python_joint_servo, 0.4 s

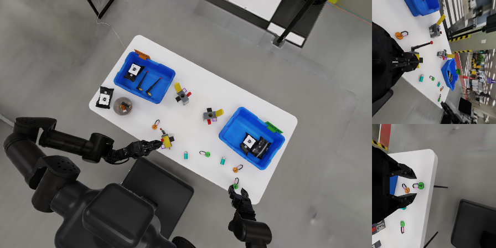R joints 49 -72 -23 -121 101 -48 16, 290 -408 55, 34 8 -94, -23 97 0, 51. L joints -17 74 -77 -138 46 6 33, 279 82 121, 65 -53 -55, -63 -78 1, 0. Camera 292 -82 1152, 15 9 -98, 52 -85 0
right.servo_j([0.847, -1.263, -0.407, -2.105, 1.758, -0.830, 0.286])
right.gripper.move(0.051)
left.servo_j([-0.300, 1.288, -1.344, -2.416, 0.796, 0.108, 0.573])
left.gripper.move(0.000)

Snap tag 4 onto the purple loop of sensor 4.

right.servo_j([0.720, -1.340, -0.185, -2.037, 1.742, -0.717, 0.297])
right.gripper.move(0.052)
left.servo_j([-0.320, 1.208, -1.337, -2.352, 0.806, 0.138, 0.564])
